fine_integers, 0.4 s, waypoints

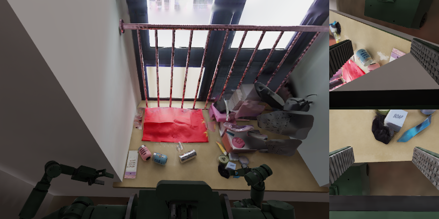R 311 -445 228, 28 -2 -96, -4 -100 0, 85. L 246 414 263, 6 -65 -76, -24 73 -64, 85. Camera -74 51 1304, 67 1 -74, 2 -100 0
31092,-44488,22806,30994,-661,4369,8520,24573,41393,26298,3857,-28908,10815,8520

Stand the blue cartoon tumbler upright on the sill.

31092,-44488,22806,30994,-661,4369,8520,24196,30852,16505,7524,-25724,15304,8520
